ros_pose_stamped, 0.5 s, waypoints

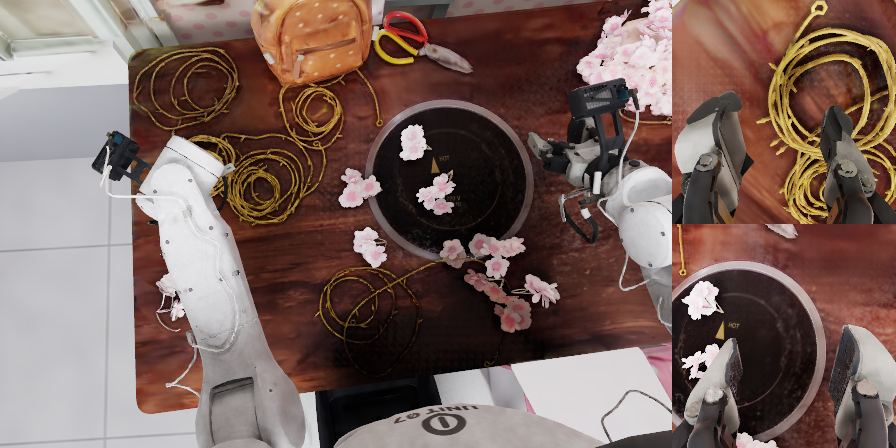R 446 -299 187, 75 16 -64, 13 -99 -10, 63. L 497 299 67, 30 25 -92, 77 -63 8, 50. Camera 227 73 930, 18 -3 -98, -16 -99 0
right_pose: {position: {x: 0.4459, y: -0.2990, z: 0.1872}, orientation: {x: -0.904, y: -0.037, z: -0.419, w: 0.072}}
right_gripper: {position: 0.0631}
left_pose: {position: {x: 0.4969, y: 0.2993, z: 0.0666}, orientation: {x: -0.882, y: -0.429, z: -0.191, w: 0.047}}
left_gripper: {position: 0.0502}

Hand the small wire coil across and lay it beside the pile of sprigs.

right_pose: {position: {x: 0.4458, y: -0.2989, z: 0.1871}, orientation: {x: -0.904, y: -0.037, z: -0.419, w: 0.073}}
right_gripper: {position: 0.0628}
left_pose: {position: {x: 0.4962, y: 0.2985, z: 0.0154}, orientation: {x: -0.882, y: -0.430, z: -0.190, w: 0.028}}
left_gripper: {position: 0.0505}
